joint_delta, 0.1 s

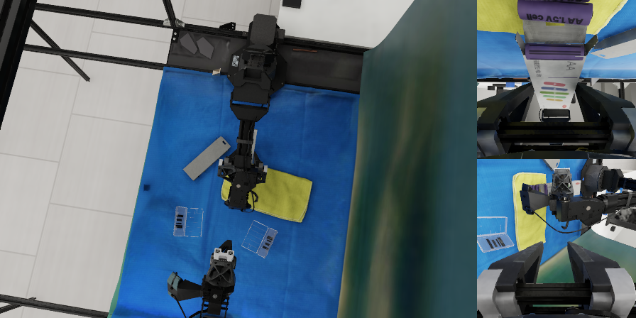R joints 0 -37 37 2 40 -91, 0 -144 298, 0 77 -64, -1 64 77, 31. L joints 1 34 -5 0 110 1, 6 148 76, -1 76 -65, -100 -1 0, 53. Camera 25 -94 1302, -3 18 -98, 99 16 0

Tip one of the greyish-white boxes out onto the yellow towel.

R500500500500500500499 L501497531501512502490
